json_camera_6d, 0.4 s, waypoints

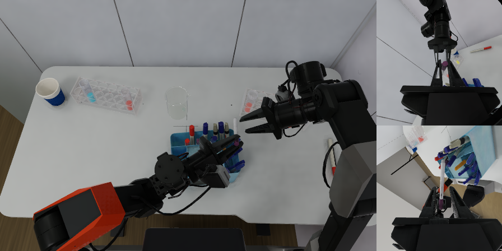R 148 0 689, -79 23 57, 49 78 38, 29. L 114 36 646, 85 -52 8, 46 81 35, 13. Camera 853, -1 -45 -89
{"right": {"position": [0.148, 0.000, 0.689], "rotation": [0.358, -0.580, 0.732, 0.494, 0.783, 0.379], "gripper": 0.029}, "left": {"position": [0.114, 0.036, 0.646], "rotation": [0.249, 0.259, -0.933, 0.463, 0.815, 0.350], "gripper": 0.013}}

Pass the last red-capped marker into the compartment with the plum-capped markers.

{"right": {"position": [0.217, 0.010, 0.711], "rotation": [0.393, -0.692, 0.606, 0.636, 0.680, 0.365], "gripper": 0.029}, "left": {"position": [0.092, 0.007, 0.615], "rotation": [0.269, 0.084, -0.959, 0.504, 0.836, 0.214], "gripper": 0.000}}
